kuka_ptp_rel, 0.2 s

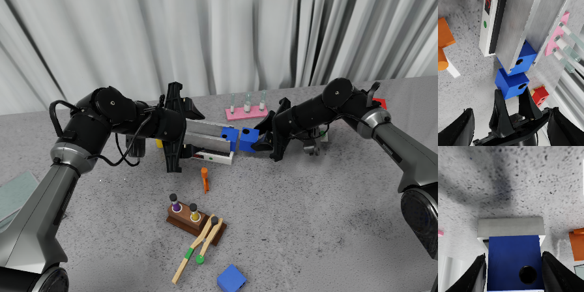R joints 4 115 -95 43 59 98, 454 -105 74, 24 60 -76, -93 36 -1, 40. L joints -19 107 -102 -38 60 -83, 423 38 156, 32 -60 -73, 88 -10 47, 59. Camera 8 50 657, 60 -8 -80, -14 -99 0

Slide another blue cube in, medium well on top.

R: PTP_REL {A1 -0.02, A2 0.01, A3 0.06, A4 0.03, A5 -0.05, A6 -0.07}
R: GRIP(0.0)
L: GRIP(59.6)
